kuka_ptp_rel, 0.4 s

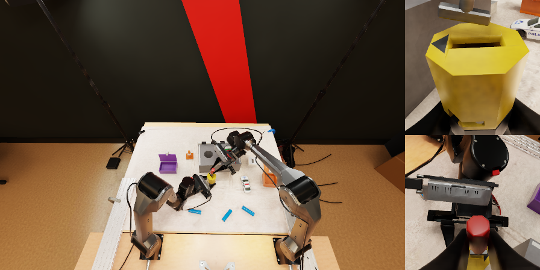R joints 27 109 -88 72 -54 -110, 299 13 157, -35 73 -59, 81 55 21, 16. L joints -32 114 -21 -62 22 4, 298 27 21, 51 -77 -38, -83 -55 0, 46. Camera -68 43 876, 63 4 -77, 2 -100 -3

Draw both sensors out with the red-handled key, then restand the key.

R: PTP_REL {A1 -0.03, A2 -0.04, A3 0.18, A4 -0.10, A5 -0.07, A6 -0.01}
R: GRIP(0.0)
L: GRIP(1.3)
